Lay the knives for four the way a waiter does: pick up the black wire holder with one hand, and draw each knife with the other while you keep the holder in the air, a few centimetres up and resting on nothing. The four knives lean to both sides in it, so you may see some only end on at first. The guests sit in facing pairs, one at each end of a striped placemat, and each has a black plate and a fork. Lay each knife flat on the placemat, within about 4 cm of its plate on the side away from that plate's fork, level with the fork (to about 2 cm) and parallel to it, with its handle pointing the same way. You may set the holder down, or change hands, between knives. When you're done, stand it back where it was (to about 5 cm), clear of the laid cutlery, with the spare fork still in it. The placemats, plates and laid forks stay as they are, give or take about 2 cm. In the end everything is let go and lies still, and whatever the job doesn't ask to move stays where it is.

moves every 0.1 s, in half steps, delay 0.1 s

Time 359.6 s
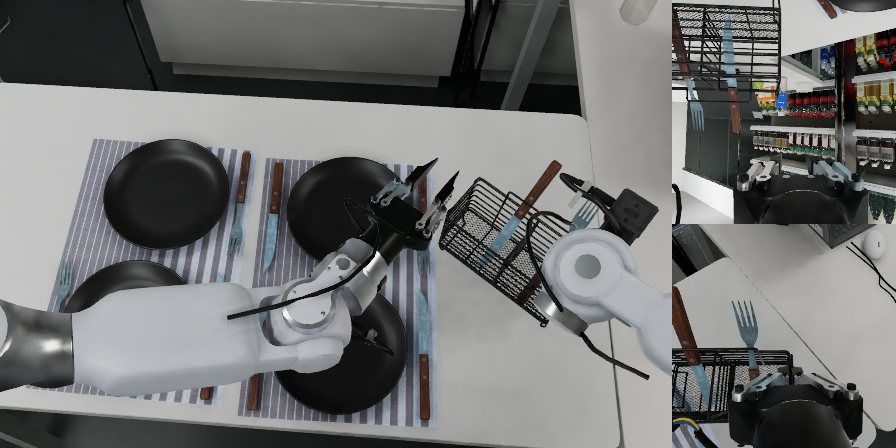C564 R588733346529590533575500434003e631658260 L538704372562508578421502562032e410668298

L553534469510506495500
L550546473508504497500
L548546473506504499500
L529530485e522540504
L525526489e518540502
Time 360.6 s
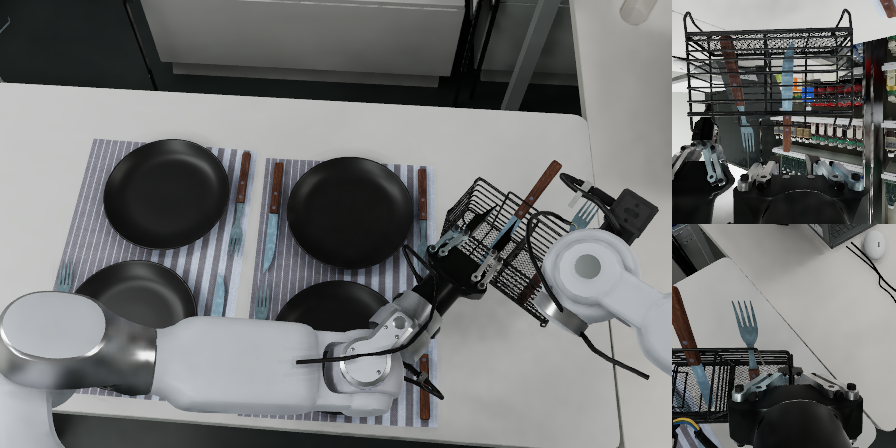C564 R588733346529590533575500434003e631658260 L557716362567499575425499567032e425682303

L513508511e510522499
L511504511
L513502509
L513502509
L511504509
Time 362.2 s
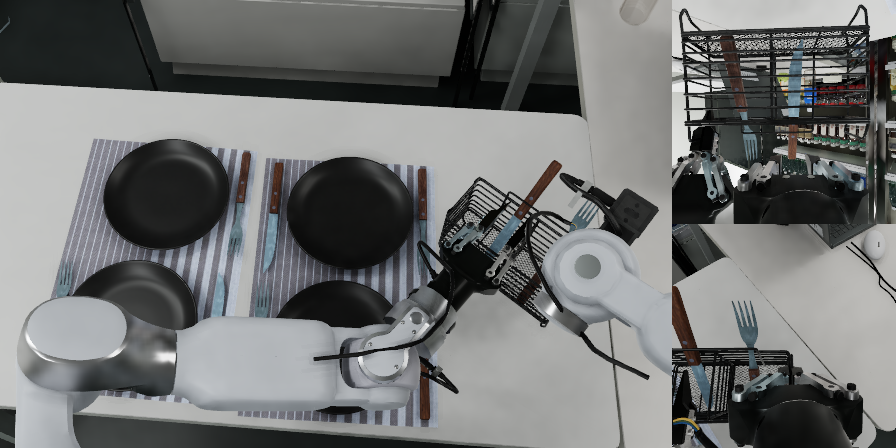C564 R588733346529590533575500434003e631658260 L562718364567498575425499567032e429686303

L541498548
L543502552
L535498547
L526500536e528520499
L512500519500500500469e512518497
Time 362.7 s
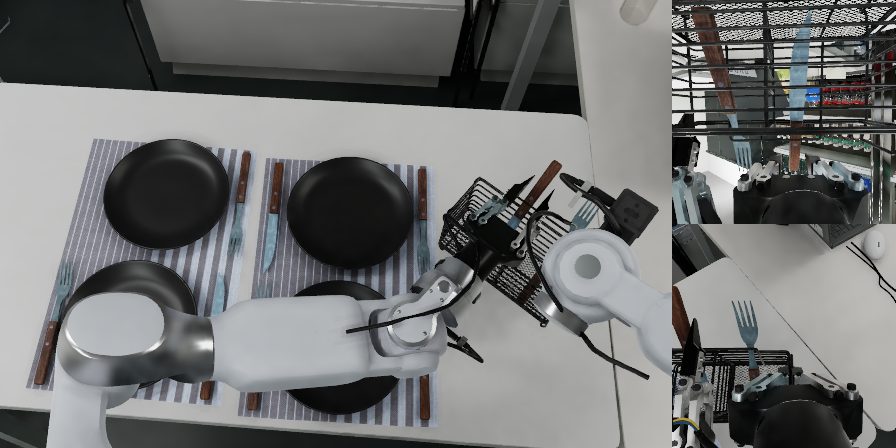C564 R588733346529590533575500434003e631658260 L571717375567497574426498567032e439688305

L505502506500500500469
L502500500500500500479
L502500500500500500487
L502500500500500500487
L502500500500500500487
L509482507
L515464513
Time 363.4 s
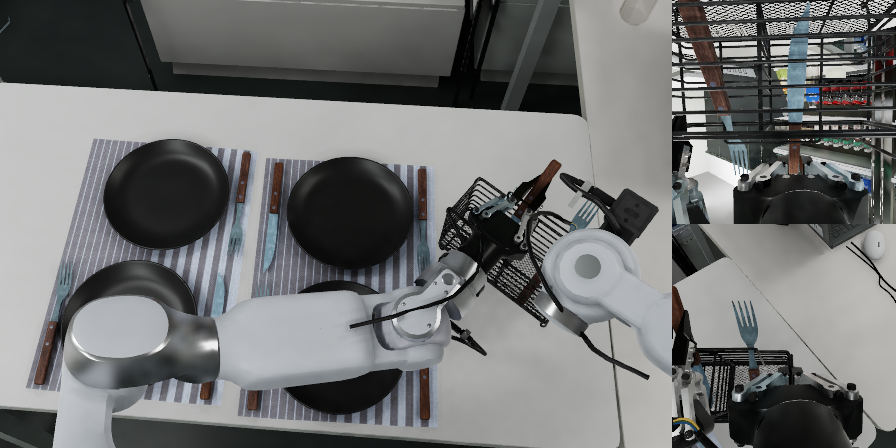C564 R588733346529590533575500434003e631658260 L572717377567497574426498567015e440689305

L527430527
L536410539
L536390541e529468509
L532388539e527468507
L519398524
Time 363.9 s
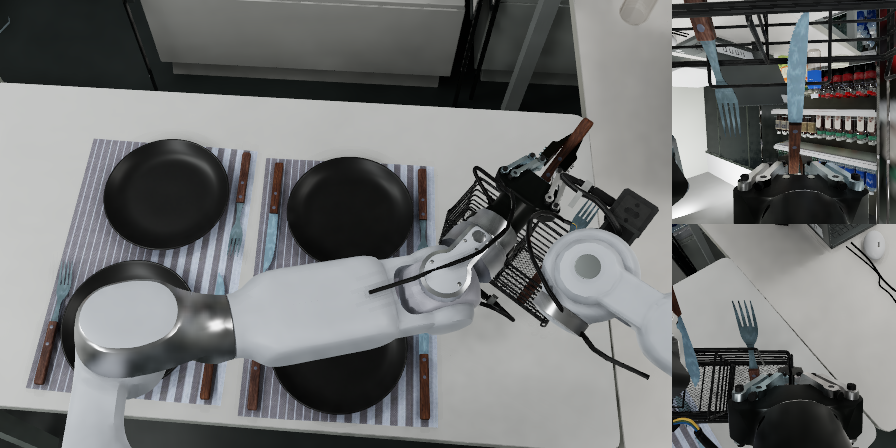C564 R588733346529590533575500434003e631658260 L580700384567498574426498567015e445683307

L507408509
L502448500
L502480498
hold
hold
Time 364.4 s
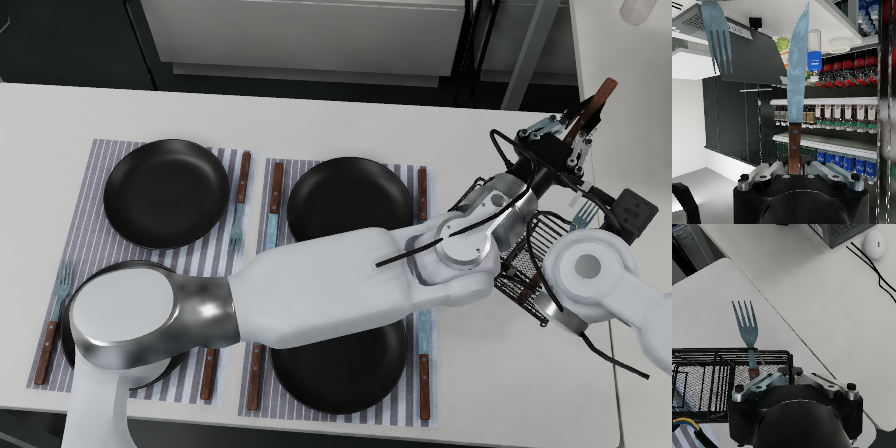C564 R588733346529590533575500434003e631658260 L581685386567497574426498567015e446677307

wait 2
L472502505494498503490
L447502509488494505490
L429492515486492505490
L433488509486494503490
L431488509486494503490
L431490509486492505490
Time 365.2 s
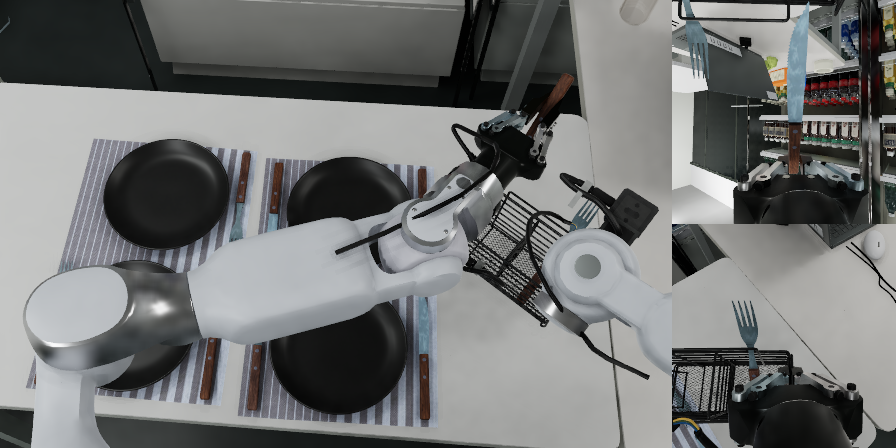C564 R588733346529590533575500434003e631658260 L569687388563507577423502563015e437675307

L431490509486492505490
L431490509486494505490
L429496513488492505490
L429498513488492505490e456502486
L433506509488494505490e458506486
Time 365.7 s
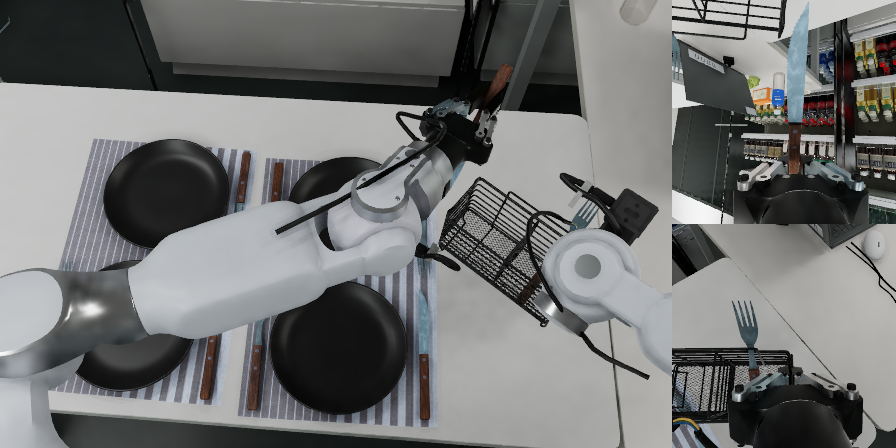C564 R588733346529590533575500434003e631658260 L549687392556522580418505557015e424671304

L429508511488492503490
L431516511488492503490
L433516511488492503490
L433518513490492505490
L433518513490492505490
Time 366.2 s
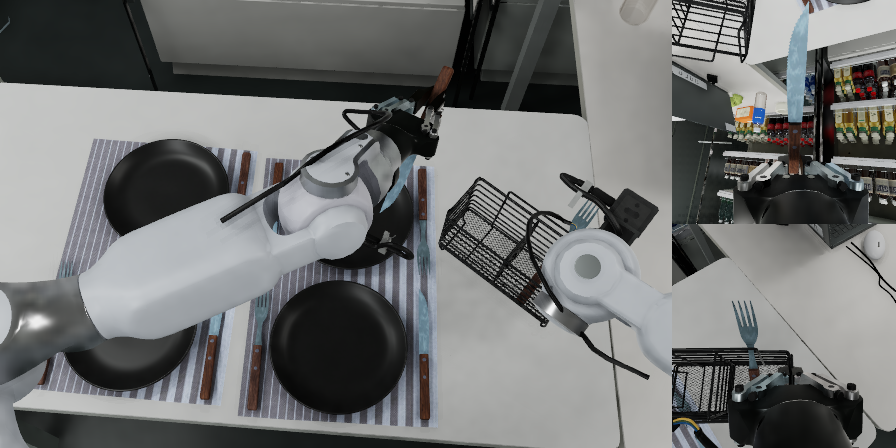C564 R588733346529590533575500434003e631658260 L532692394550534580414508550015e415671301

L433522511488492505490
L433520511490492505490
L433520513490492503490
L433522513488492503490
L431522513488492505490
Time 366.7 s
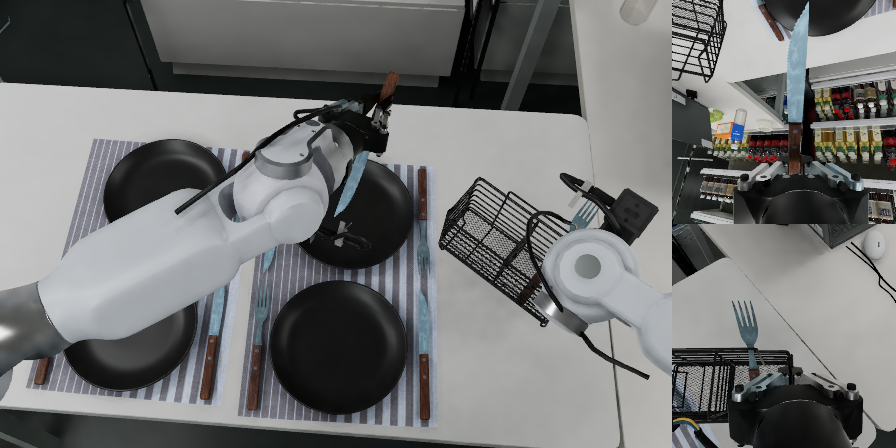C564 R588733346529590533575500434003e631658260 L515699397543544579410509543015e407671297

L431520515490492505490
L429520515490492505490e474506484
L429524515490492505490
L429524515490492503490
L431526515490492503490
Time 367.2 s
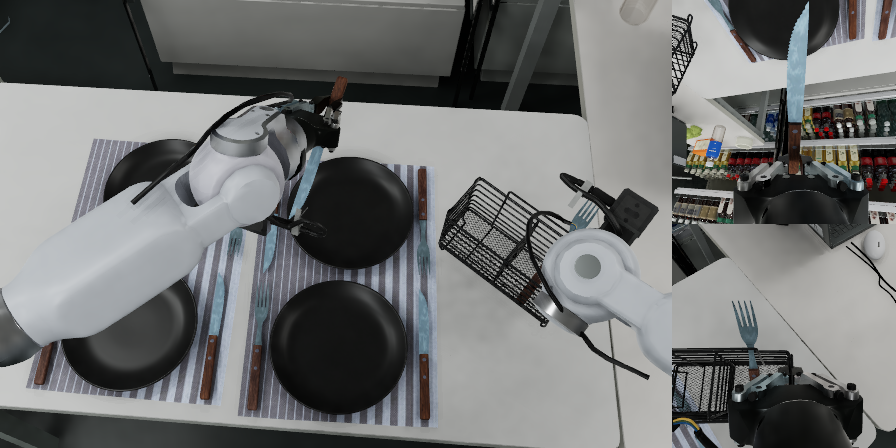C564 R588733346529590533575500434003e631658260 L498705400536553577407509537015e401671293

L429526515490492503490
L429526513490492505490
L427526515492492505490e480482486
L429526515492492505490e480480486
L427526515492492505490
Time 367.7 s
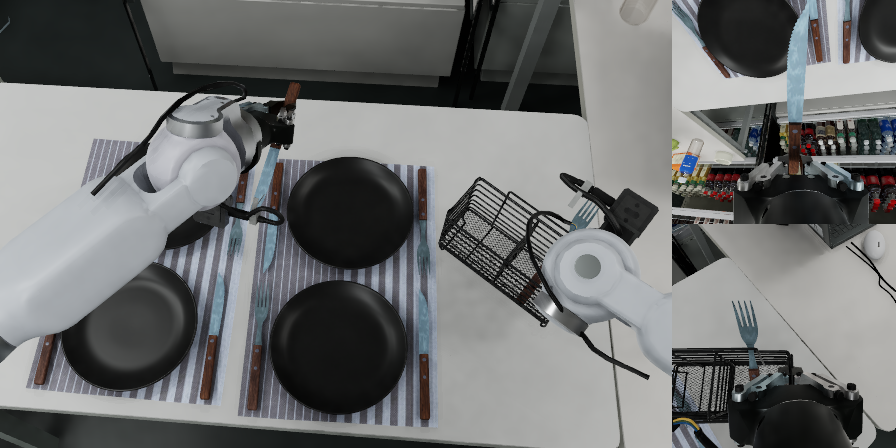C564 R588733346529590533575500434003e631658260 L481712402529560574405508530015e396670289

L429526513492492503490
L427524513492492503490
L427526513492494505490
L427528515492494505490e487480489
L427526515494492505490e489476489
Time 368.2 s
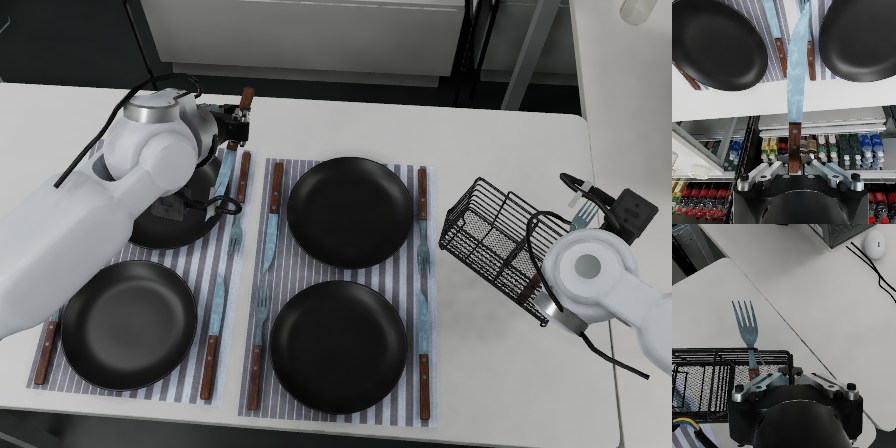C564 R588733346529590533575500434003e631658260 L465719405523567571403507525015e392669286

L425524516494492505490
L427526513492492503490
L425526516494492505490
L425526516494492505490
L427532511492494503490e498482496
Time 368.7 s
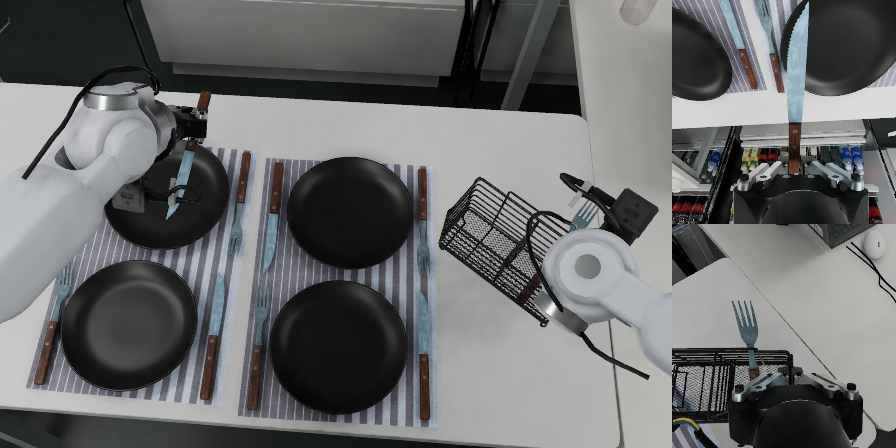C564 R588733346529590533575500434003e631658260 L448725408517571568402505519015e390666284

L427532513492494503490e500478498
L423530516494492505490
L429534513494492505490
L435538513494494505490
L437542512496496504490
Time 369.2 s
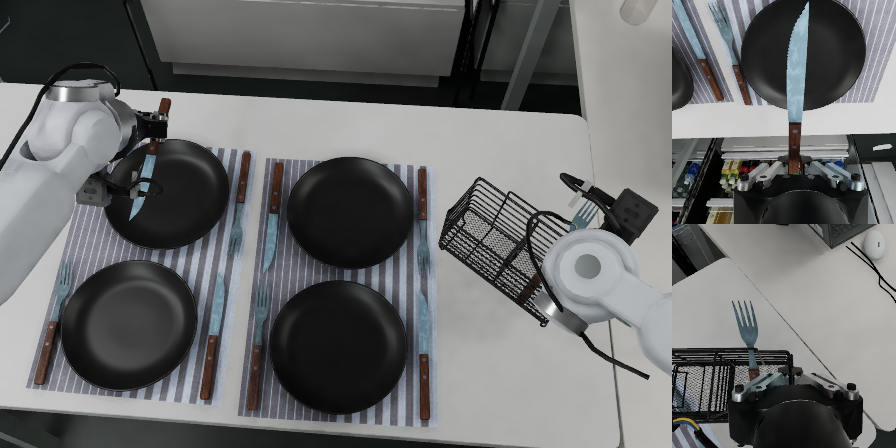C564 R588733346529590533575500434003e631658260 L431734411512575565401504514015e390664284

L439544512496496504490e509492507
L441548510496496502490e511490509
L439544512496496504490
L437544512496496504490
L439546512
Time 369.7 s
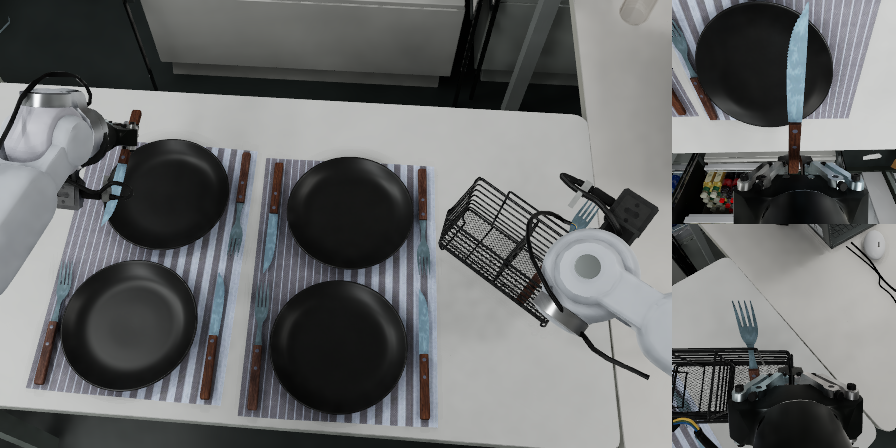C564 R588733346529590533575500434003e631658260 L417745413508578562401502511015e392664286

L439546512498496502490
L437546510498494502490
L441546512e522510518
L445552510498498502490e526514521
L446554507496498504490
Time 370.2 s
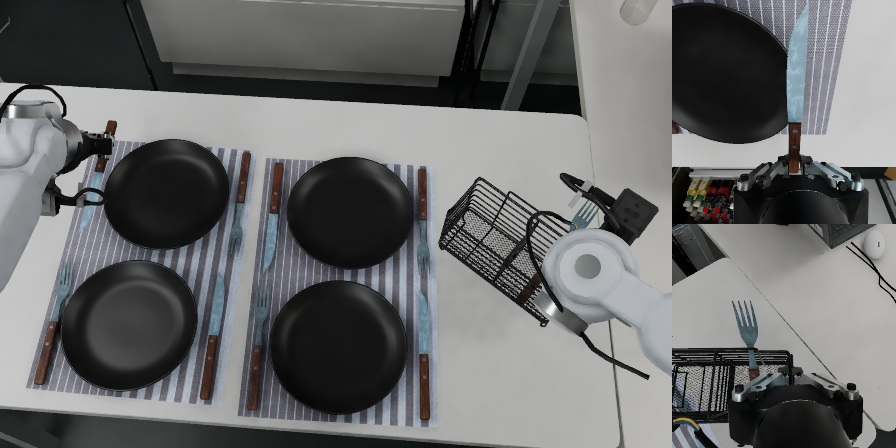C564 R588733346529590533575500434003e631658260 L404756416507579561400502509015e395668289

L466534505
L482530504
L494532505
L498538502
L496530502
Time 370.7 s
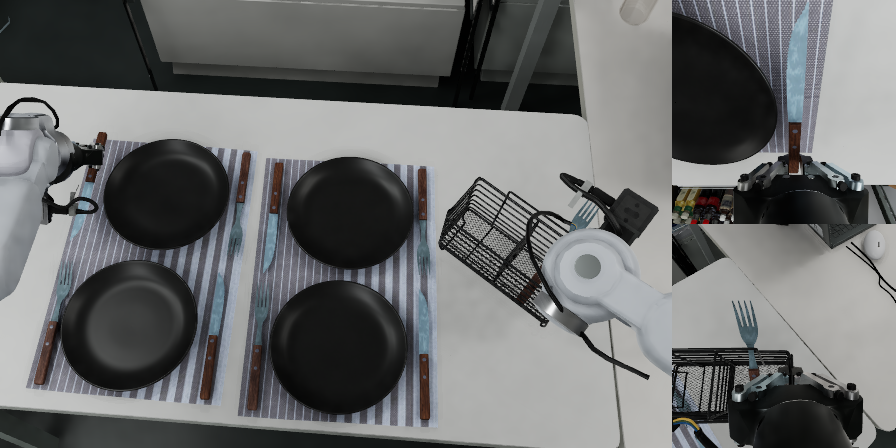C564 R588733346529590533575500434003e631658260 L398766417506580560400501508015e400673292

L496522502
L498518500
L502516502
L502512502
L502512502
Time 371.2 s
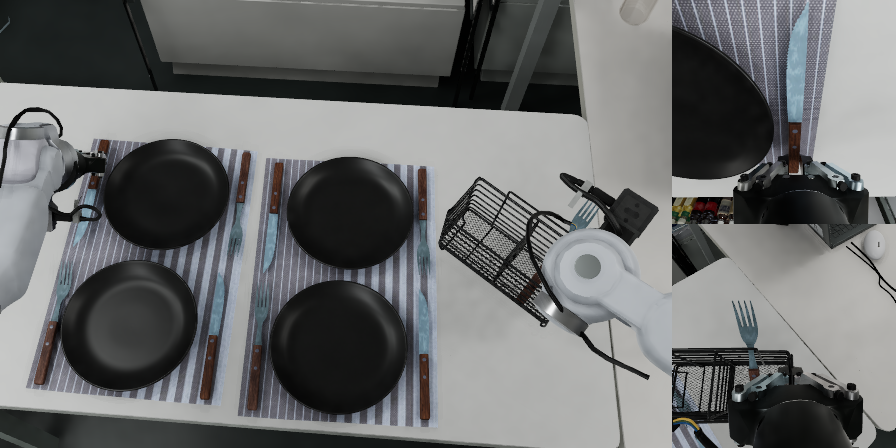C564 R588733346529590533575500434003e631658260 L397772417505580560400500508015e402677293

L500512502
L502512502
L502506502
hold
hold
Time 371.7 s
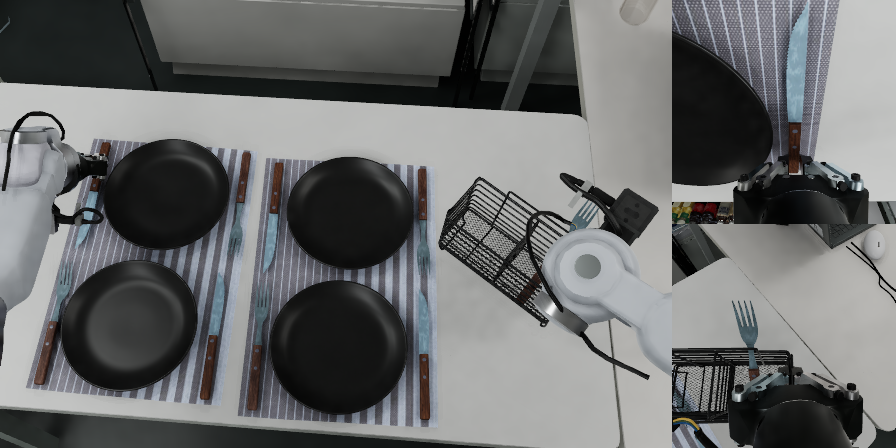C564 R588733346529590533575500434003e632658260 L397774417505580560400500508015e403678293

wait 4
R520502516500490500498 L502502500500500500514
R537504532500480500498 L502502500500500500512
R560506542500478500498 L502502500500500500510
R563506546500476500498 L504502498
R565506546500476500498 L503484494
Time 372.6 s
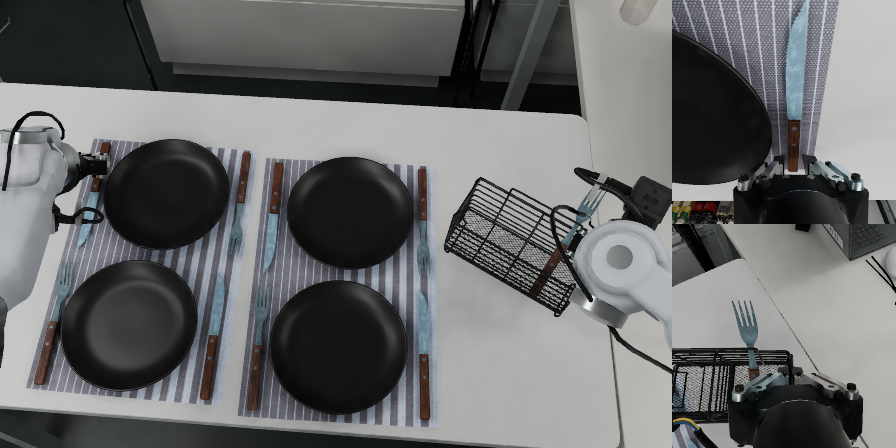C564 R594734353523590537585501447003e634659256 L397774417505579561400500508024e402678293

R563506546500476500498 L503464490
R560510542500478500498 L497438488
R558514538500480498498 L491420489
R543514526500486498498 L493438491
R525526512 L497444492
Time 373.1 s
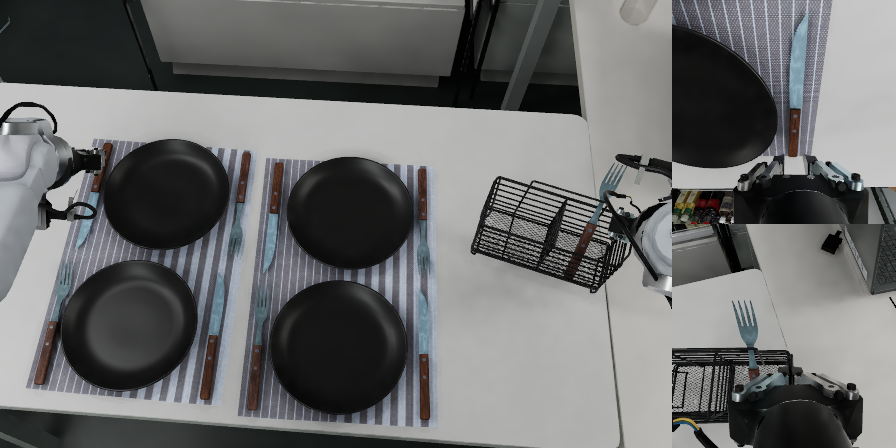C564 R607736364514590542594500467003e637660252 L397764414505580560400500508025e396671289

R512536503 L495446490
R508540499 L491440495e482458484
R506530501500500500498 L493454495e489464489
R504520502e496486504 L491464495
R504514500e496482504 L489472495
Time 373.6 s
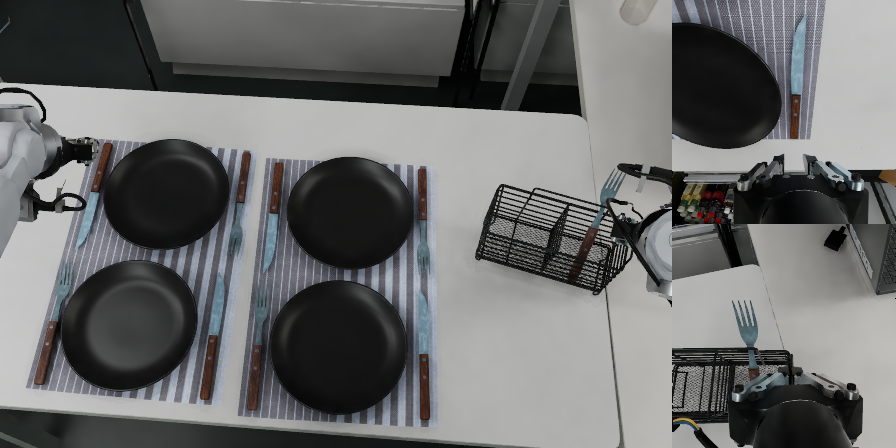C564 R609743365513590542595501469003e637662252 L398753412506580560400501509025e392663286

R506508499 L490472497
R504506502 L490476499
R502506502 L492476499
R502508502 L490480499e500476498
R502512502e495484507 L490486501e502476500
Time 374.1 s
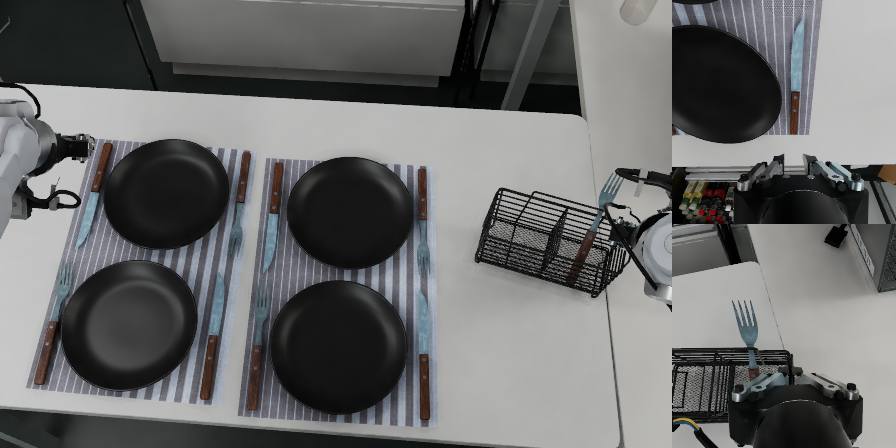C564 R609745365513590542595500469003e636660253 L398749410506580560400501509025e390661284

R504514502e495482507 L490490503
R506508499 L496492502
R506502501 L496492504
R504502500 L496492504
R504502500 L494492505
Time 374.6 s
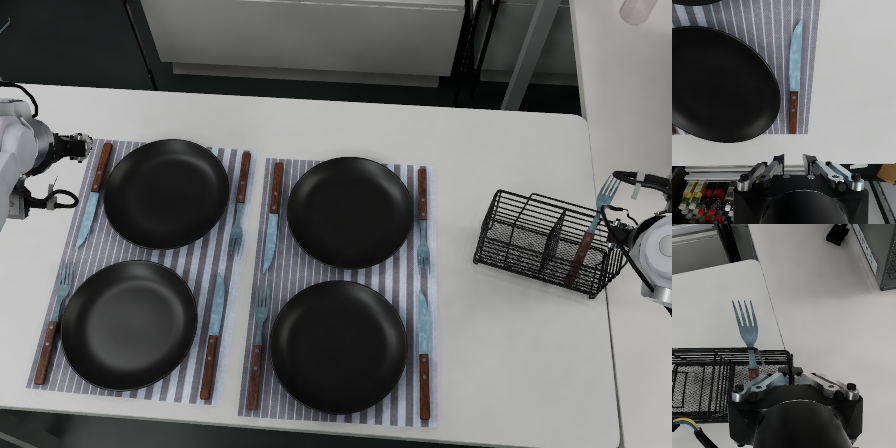C564 R609747365513590542595501469003e636658254 L397748410506580560400501509025e391658284

R504502500 L494494503
R504502500 L494496503
R504502500 L496498500
L496498500
hold
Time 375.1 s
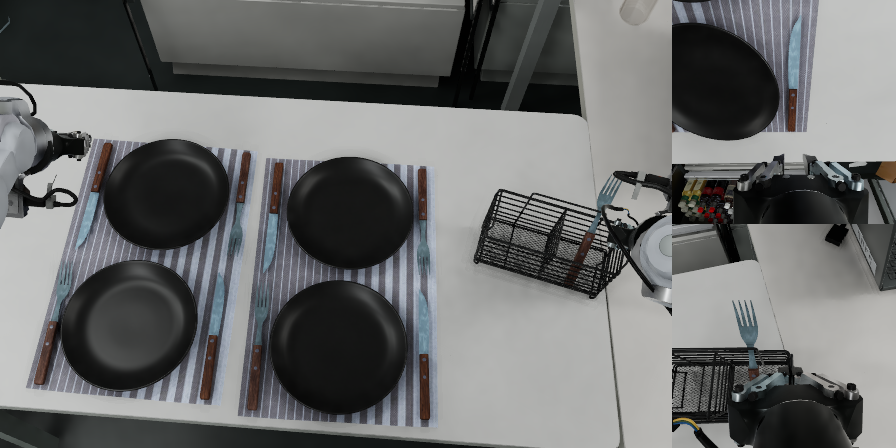C564 R609747365513590542595501469003e636658254 L397747411505579560400500508025e391658284

hold
R500502500498500500528
R500502500498500500528
R502502498500498500522
R500500498500498500507
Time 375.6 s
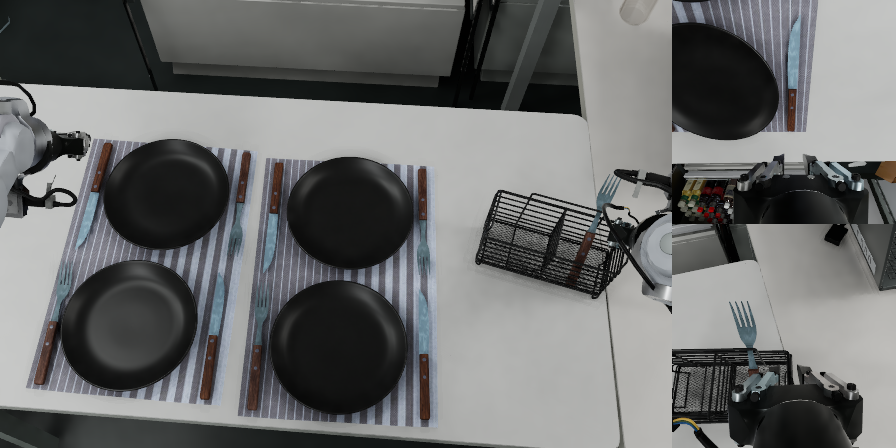C564 R609747365513590542595501469026e636658254 L397747411505579560400500508025e391658284

hold
hold
hold
R495482492
R494464482
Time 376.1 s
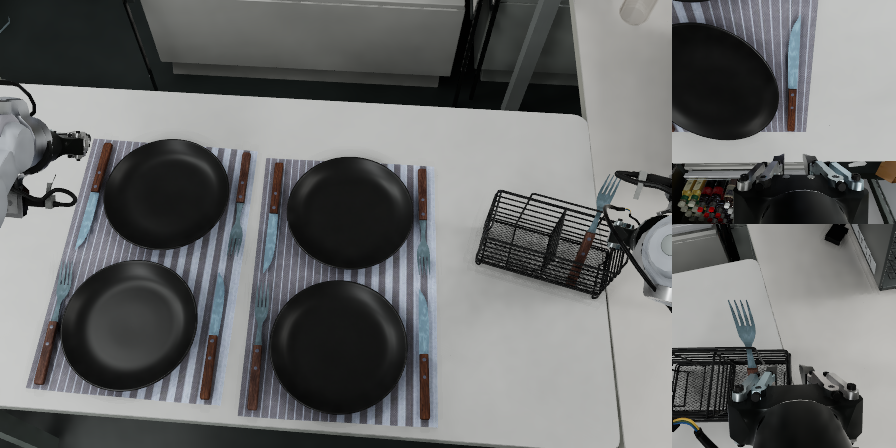C564 R609747364513590542595500469029e636657253 L397747411505579560400500508025e391658284

R491438475
R487422471
R485412475
R488410477
R490422483
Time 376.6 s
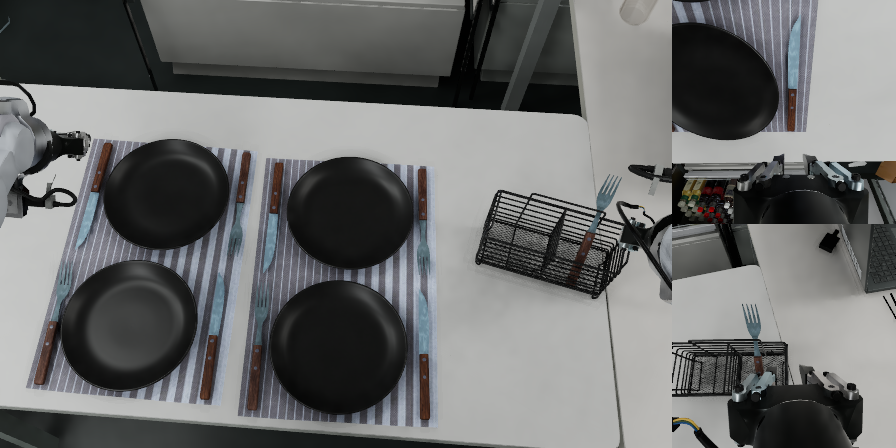C564 R608731357514590541595500469029e639653247 L397747411505579560400500508025e391658284

R493434491
R495464494
R500484500
hold
hold
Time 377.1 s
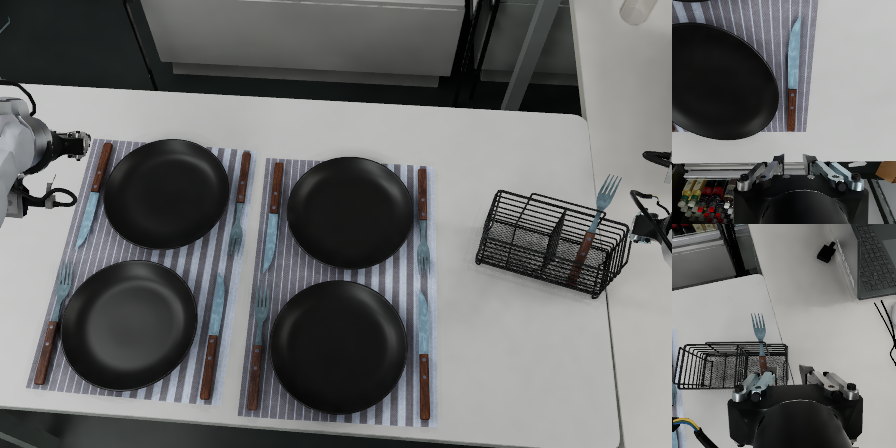C564 R606721355513590542595500469029e640651244 L397747411505579560400500508025e391658284

hold
hold
hold
hold
hold
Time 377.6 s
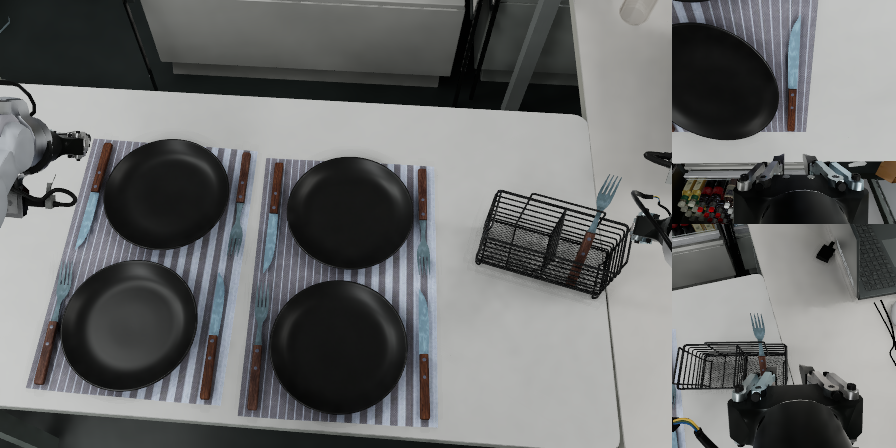C564 R606721355513590542595500469029e640651244 L397747411505579560400500508025e391658284

hold
hold
hold
hold
hold
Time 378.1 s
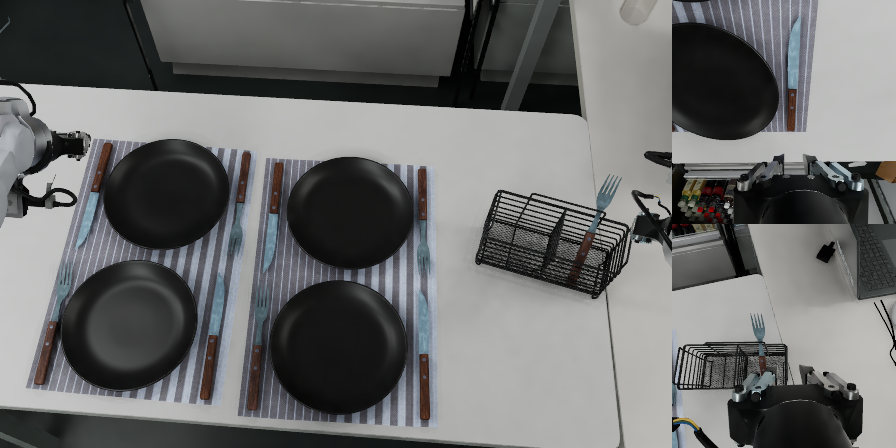C564 R606721355513590542595500469029e640651244 L397747411505579560400500508025e391658284

done
